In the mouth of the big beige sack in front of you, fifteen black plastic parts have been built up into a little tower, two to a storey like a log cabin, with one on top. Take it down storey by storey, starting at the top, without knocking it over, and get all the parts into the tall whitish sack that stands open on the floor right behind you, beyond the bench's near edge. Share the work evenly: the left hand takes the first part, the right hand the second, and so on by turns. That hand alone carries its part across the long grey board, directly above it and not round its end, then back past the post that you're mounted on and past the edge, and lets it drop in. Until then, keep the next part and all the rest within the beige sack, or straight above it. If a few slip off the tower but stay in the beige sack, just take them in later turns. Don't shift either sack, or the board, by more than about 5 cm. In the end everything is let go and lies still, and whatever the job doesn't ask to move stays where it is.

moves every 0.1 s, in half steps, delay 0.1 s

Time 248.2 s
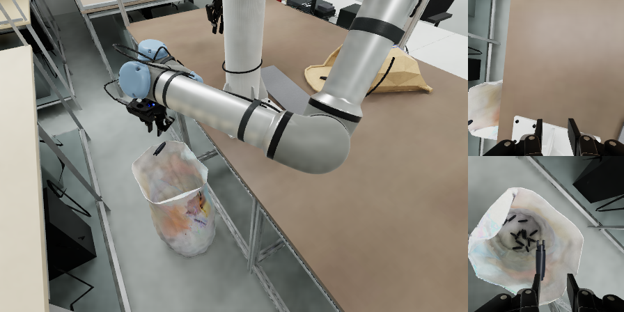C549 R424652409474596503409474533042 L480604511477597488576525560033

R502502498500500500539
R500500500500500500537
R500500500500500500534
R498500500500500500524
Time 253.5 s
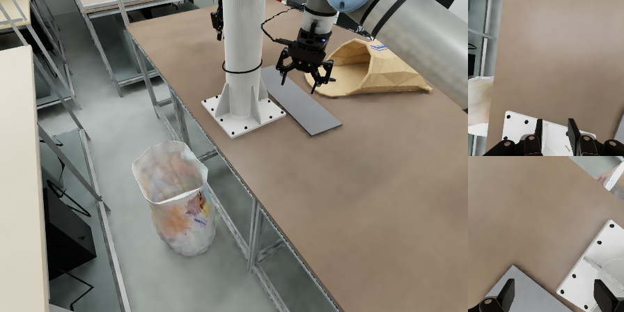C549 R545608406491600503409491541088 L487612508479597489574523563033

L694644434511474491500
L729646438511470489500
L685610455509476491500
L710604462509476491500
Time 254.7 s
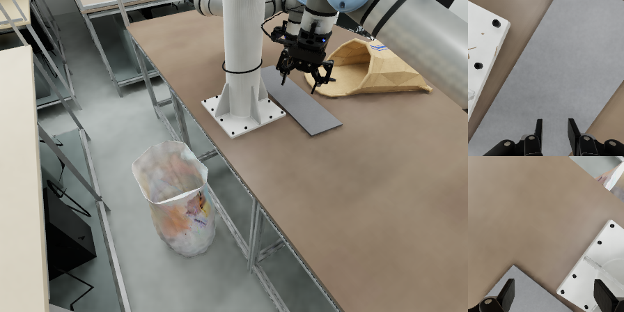C549 R545608406491600503409491541088 L559646496492600496554508584033

L712500530505480493500
L707488538505480493500
L693480540505482493500
L682474543505482493500
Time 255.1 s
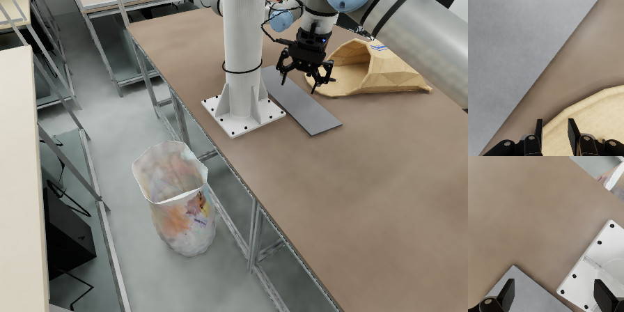C549 R545608406491600503409491541088 L587647500496600498546503589033

L662472540505484493500
L625476534503488494500
L582482522500492496500
L549488514
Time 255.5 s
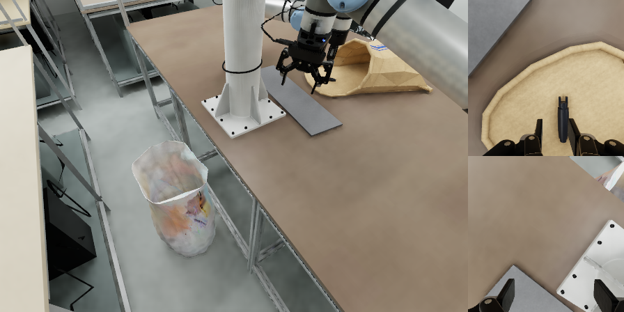C549 R545608406491600503409491541088 L606644504499600500540500591033

L525492507
L512496503
L506498501
hold
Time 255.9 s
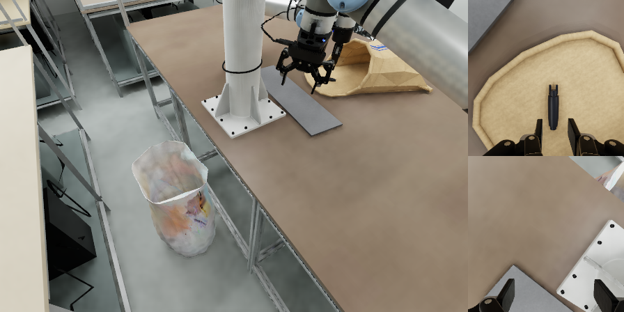C549 R545608406491600503409491541088 L611643506500600500539500592033

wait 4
L498512500
L498524500
L498536500
L496546500
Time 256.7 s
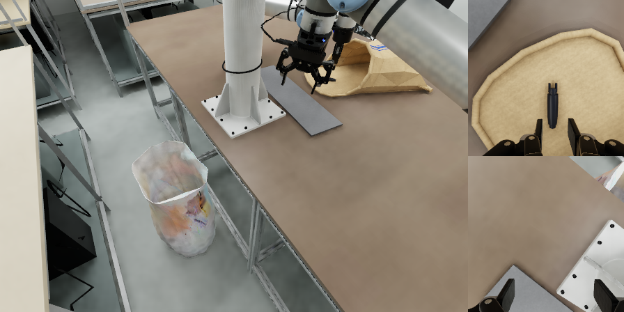C549 R545608406491600503409491541088 L611644506500600499539500592033

L496552500
L496554501
L496552501
L496552501
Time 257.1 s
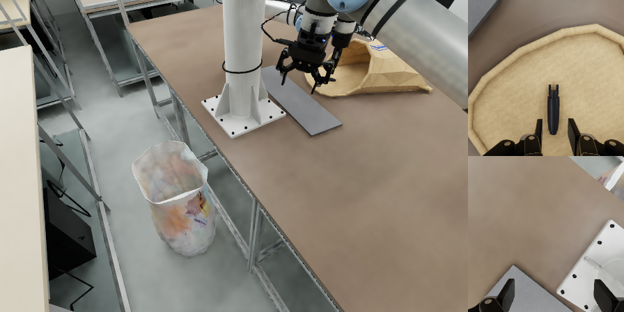C549 R545608406491600503409491541088 L611649506500600499539500592033

L494552501
L494548501
L494544501
L494534501
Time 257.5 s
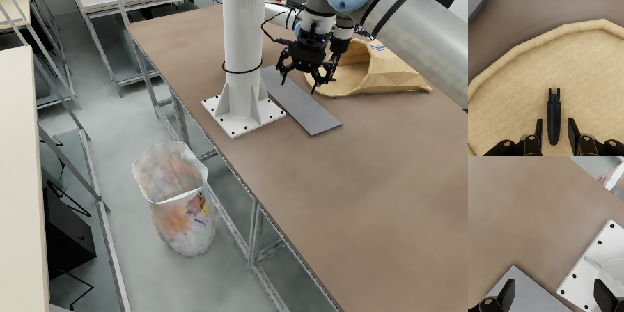C549 R545608406491600503409491541088 L611654506500600499539500592033

L496526501
L496520501502502500495
L496514501502502500495
L496510500502502500467
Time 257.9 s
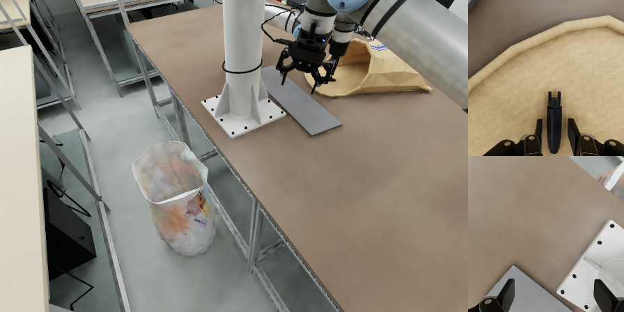C549 R545608406491600503409491541088 L611657506500600500539500592033

L496506500500502500467
L496504498500500500471
L496502498500500500472
L496494500500500502485
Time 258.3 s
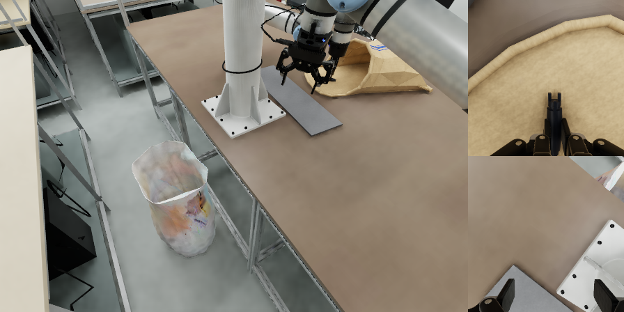C549 R545608406491600503409491541088 L611658506500600500539500592013

L496486500500500502489
L498474500500500502489
L500464500500500500489
L502456502
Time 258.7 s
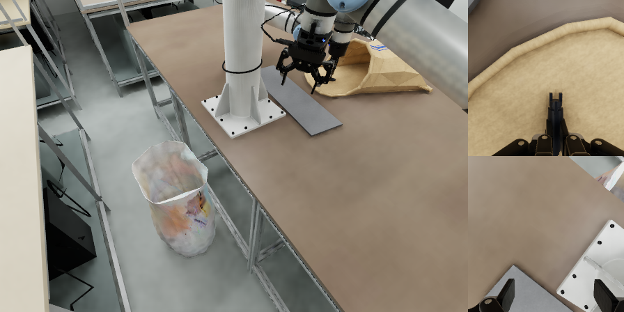C549 R545608406491600503409491541088 L611657506500600500540500592011

L503450504
L503454506
L501454506
L501454504
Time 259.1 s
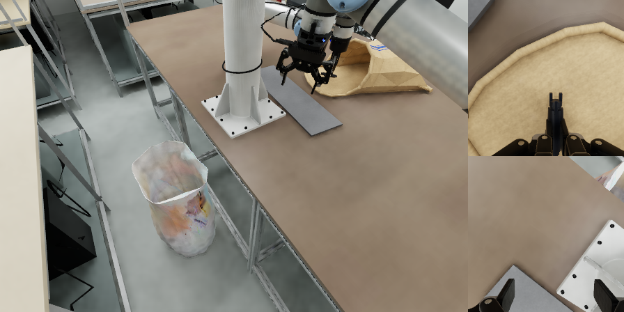C549 R545608406491600503409491541088 L611652505500600500540500592012

L501450504
L503448504
L503454504
L503464504
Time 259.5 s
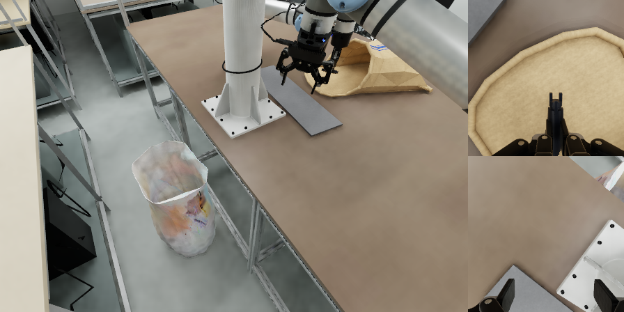C549 R545608406491600503409491541088 L610647505500600500540500592012

L503476504
L504484502
L504488502
L504492502
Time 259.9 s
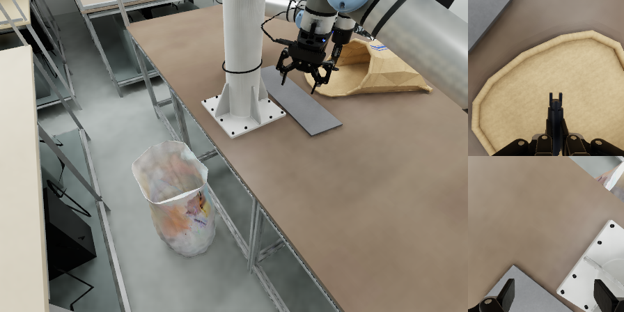C549 R545608406491600503409491541088 L610644506500600500540500592012

L504492502
L504494502
L504496502
hold
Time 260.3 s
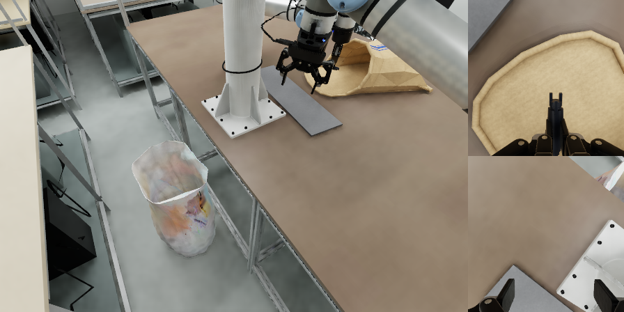C549 R545608406491600503409491541088 L610643506500600500540500592012

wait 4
L493504495
L469508488500502502490
L432516479498506504490
L385526468497510506490
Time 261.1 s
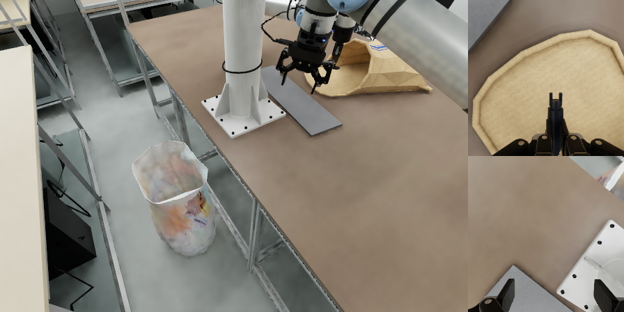C549 R545608406491600503409491541088 L610643506500600500540500592012

L336532459497516508490
L290530452495520509490
L248522450495524511490
L295514462495518509490
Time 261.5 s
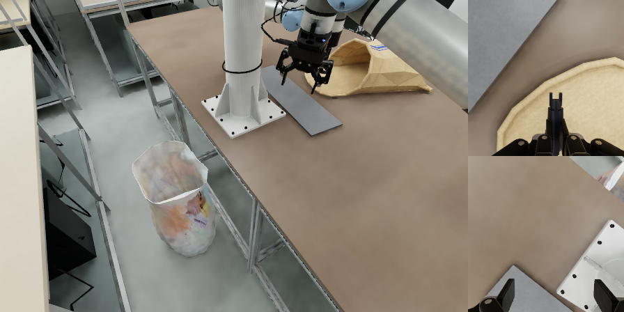C549 R545608406491600503409491541088 L593646501498600498545503589012

L270502467495520509490
L249486475493522509490
L295484482495518507490
L266468489493522509490
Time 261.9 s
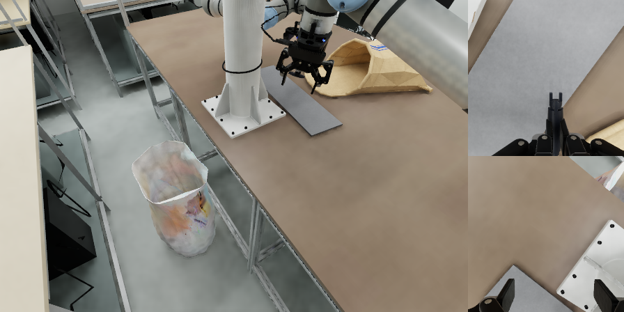C549 R545608406491600503409491541088 L566646496493600496552507585012

L246448501493524511490
L296454505493520509490
L275432514493522509490
L267412527491524509490
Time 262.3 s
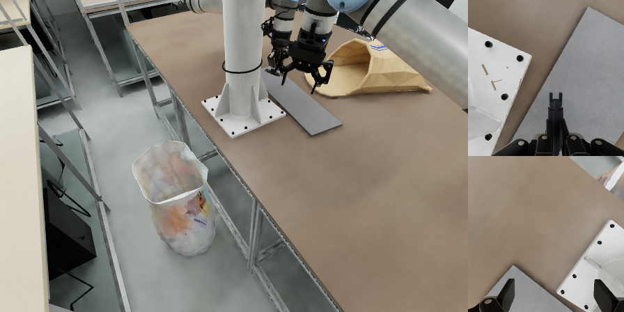C549 R545608406491600503409491541088 L538642495489599494559511580012

L313424525493520507490
L304406536493522509490
L307390546493522509490
L304374556491524511490
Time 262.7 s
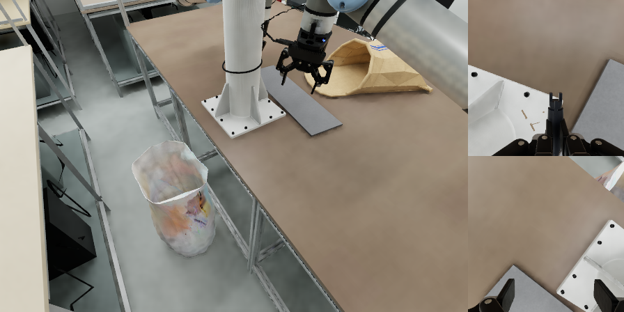C549 R545608406491600503409491541088 L514632498485599492566516574012

L313362563491524511490
L335362566491522509490
L363374564491520507490
L394392555493516507490
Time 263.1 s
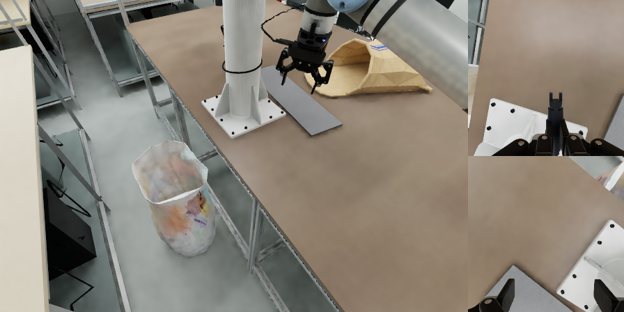C549 R545608406491600503409491541088 L492617505481598489572522566012

L426420543495512505490
L454448529498508504490
L474470517
L485486510
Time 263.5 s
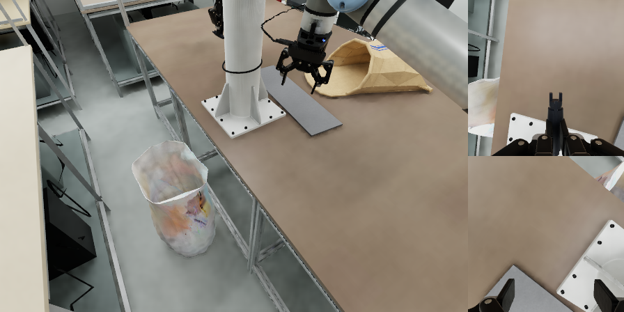C549 R545608406491600503409491541088 L482606510478597488575525562011

L491494505
L494498503
L496498503
hold
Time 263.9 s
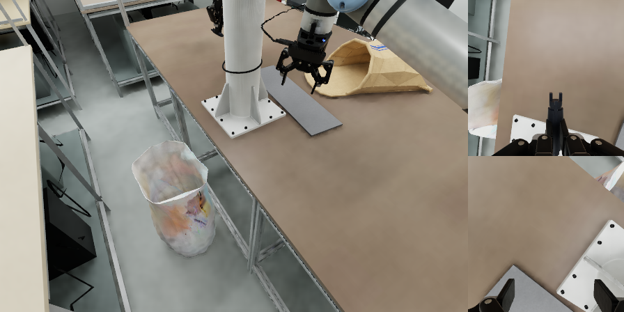C549 R545608406491600503409491541088 L481605511478597488575525561011

hold
hold
hold
hold
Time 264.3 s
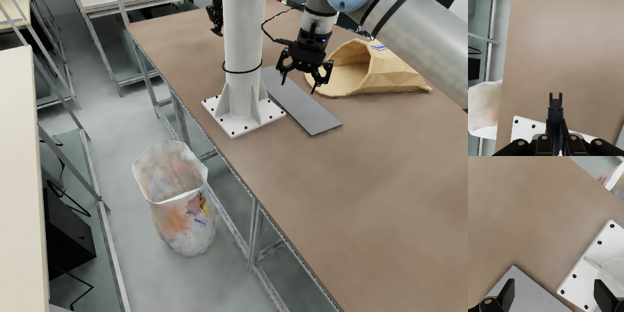C549 R545608406491600503409491541088 L480604511477597488575525561012

hold
L501508490
L498530468500496500490
L490562432502492498490
L478598388502486498490
L461630342502480498490
L438656299502474498490
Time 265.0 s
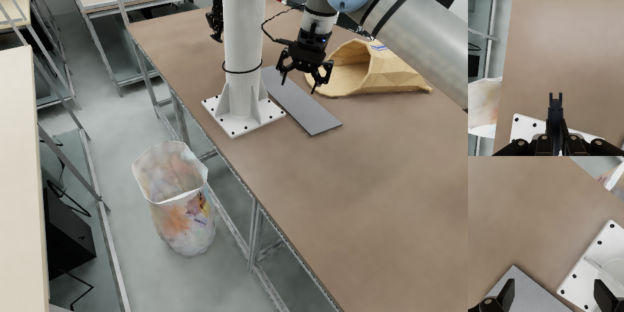C549 R545608406491600503409491541088 L479611505478597488574524563011

L444626332502478498490
L422634305500476498490
L397634279500472498490
L412606320500478498490
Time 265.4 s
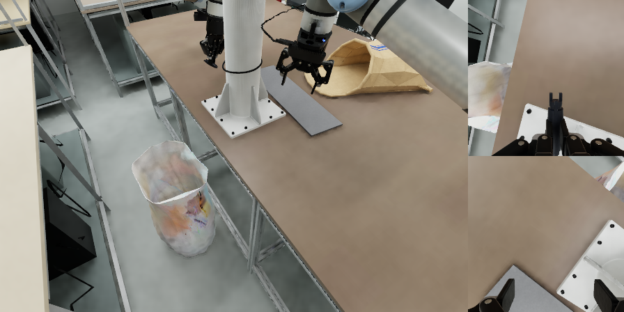C549 R545608406491600503409491541088 L472628483480597487567523570011

L383608292498474498490
L355602276498472498490
L377578319498476498490
L353574302496474498490
